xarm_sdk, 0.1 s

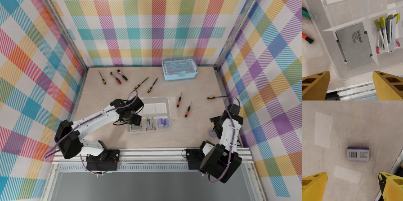R 140 -395 87, 15 -9 -98, -96 -25 -13, 73. L 178 124 128, 15 -8 -99, -22 -97 4, 61. Camera -162 6 950, 51 0 -86, 0 -100 -1
right.set_servo_cartesian([140.3, -395.5, 87.2, -172.7, -7.2, -76.5])
right.set_gripper_position(666)
left.set_servo_cartesian([177.8, 124.1, 128.2, 177.5, -9.3, -12.4])
left.set_gripper_position(562)

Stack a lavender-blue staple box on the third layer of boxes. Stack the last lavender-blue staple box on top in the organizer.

right.set_servo_cartesian([140.4, -395.3, 87.0, -172.8, -7.2, -76.4])
right.set_gripper_position(674)
left.set_servo_cartesian([159.3, 198.8, 125.7, 178.3, -7.7, 10.4])
left.set_gripper_position(573)
